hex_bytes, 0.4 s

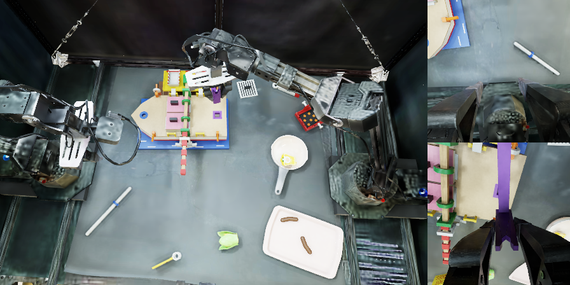R 11 711 410, 2 100 0, 97 -2 24, 22. L -282 663 234, 17 99 -1, -6 0 -100, 44. Camera 899, 0 94 35, 100 0 0

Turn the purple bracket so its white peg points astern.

7FE7FA7FA7FB7FF816D62800800800800800800485
